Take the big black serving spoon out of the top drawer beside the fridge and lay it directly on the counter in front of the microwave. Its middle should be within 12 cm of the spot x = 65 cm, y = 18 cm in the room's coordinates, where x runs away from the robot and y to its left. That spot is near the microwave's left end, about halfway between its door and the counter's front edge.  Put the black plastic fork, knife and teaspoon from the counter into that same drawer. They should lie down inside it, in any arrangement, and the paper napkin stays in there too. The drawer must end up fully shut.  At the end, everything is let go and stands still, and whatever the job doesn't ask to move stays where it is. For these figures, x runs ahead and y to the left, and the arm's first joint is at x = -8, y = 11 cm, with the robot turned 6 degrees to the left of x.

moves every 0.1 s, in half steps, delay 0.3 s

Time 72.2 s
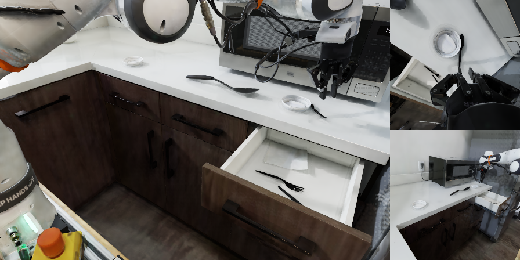C533 R599582429515599501598485511028e479514378

R489510496
R489516496
R493518498
R497514500
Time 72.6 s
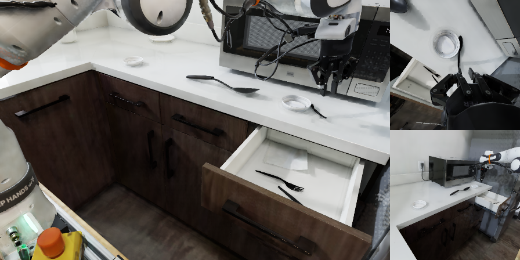C533 R599579429517599501598483511028e478512378

R498506501
hold
R503498503
R503498503
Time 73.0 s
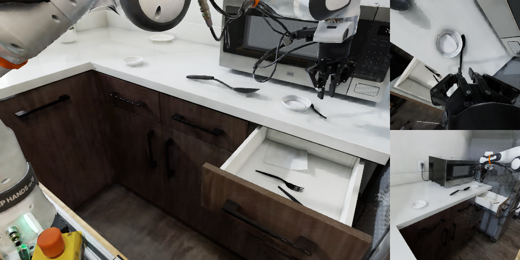C533 R598582428515599501598485511028e478510378

hold
hold
hold
hold
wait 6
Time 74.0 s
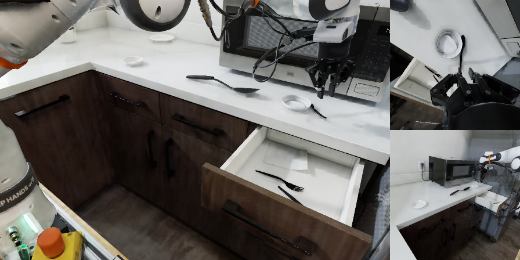C533 R598581429515599501598485511028e478510378

hold
R503530497502504499500
R505552496
R505566496500506497500
R505566496500506497500
R502554496500506497500
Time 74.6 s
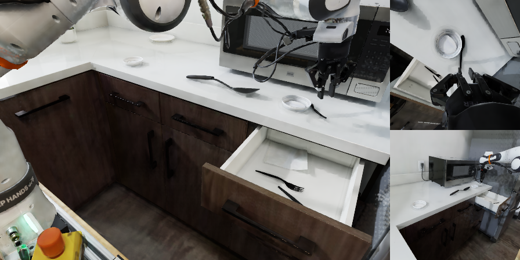C533 R598582429516599501598484510028e478511378

R503542497
R503530497
R503522497
R505520496
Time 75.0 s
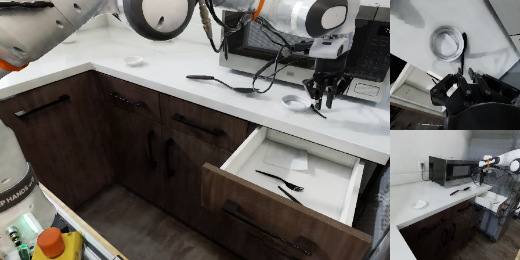C533 R599592429516599501598484507028e479514378

R505520496
R506520498
R507518496
R507514496
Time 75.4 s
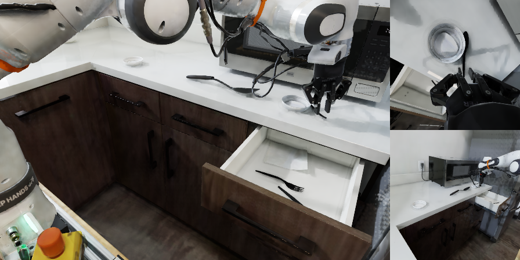C533 R599595429516599501599484507028e479515379

R507512496
R509508498
R509508498
R507506499
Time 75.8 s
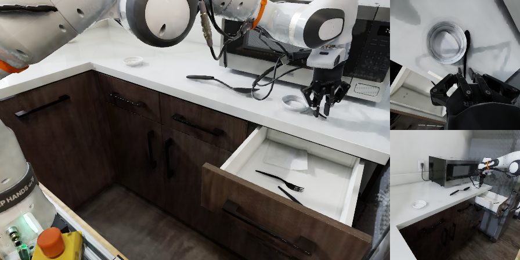C533 R599597429515599501599485507028e480516379

R507504499
R507502499502500496471
R507504499502500496471
R505504496500500497475
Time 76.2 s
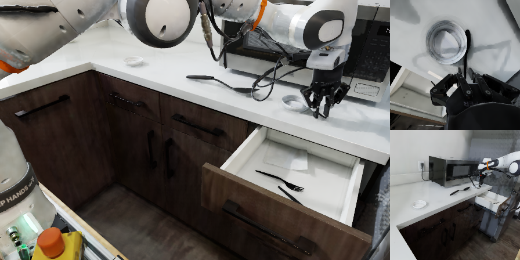C533 R599598429515599500599485507028e480517379

R502504496499500498485
R499502496500500500493
R496502495498500501493
R496502495498500501493
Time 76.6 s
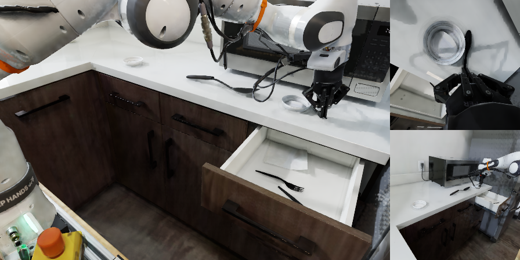C533 R600598429517599501598483507007e480517379

R495502497
R495502497
R495502497
R496502498
R494502500
R494502500
R494502500
R494502500
R494502500
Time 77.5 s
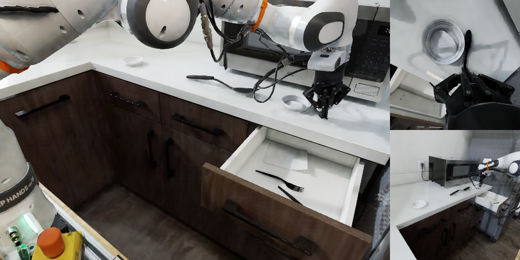C533 R600598428518598501598482507007e480517379

R494502500
R496502501
R496500501
hold
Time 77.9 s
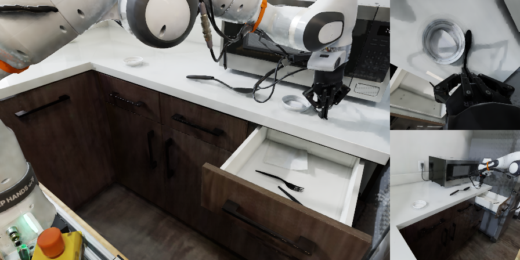C533 R600598428518598501598482507007e480517379

hold
hold
hold
R494498502
R491496502
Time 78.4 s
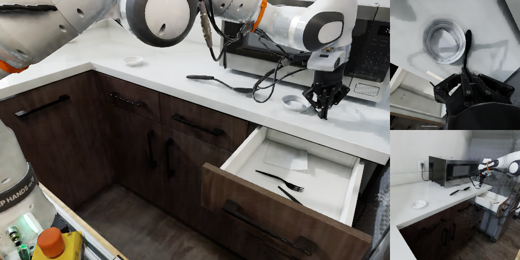C533 R600598428517599500598483507007e480516379

R486496502
R480494501
R480494501
R480494501
R483494501
R487494503
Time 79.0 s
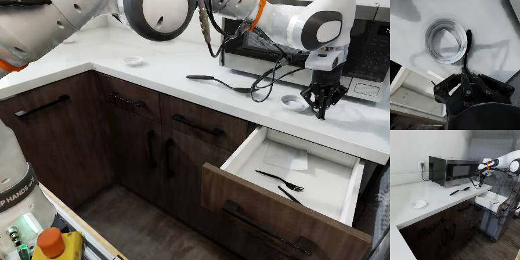C533 R598598428516599500598484507007e479513379

R504494489
R519494473
R530484461
R538474452503500495493
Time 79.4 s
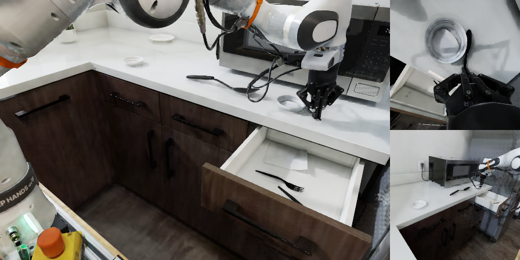C533 R595598427515599500599485507007e477509378

R532448454505498496493
R524424461505496496493
R516402466505496496493
R507390465505496496493
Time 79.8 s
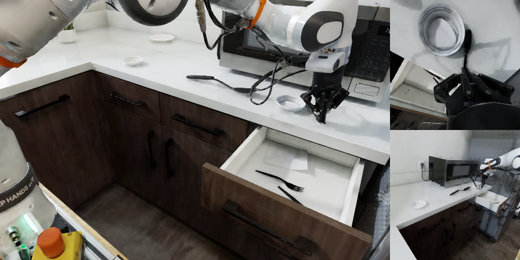C533 R597598421515599499599485506007e478508377

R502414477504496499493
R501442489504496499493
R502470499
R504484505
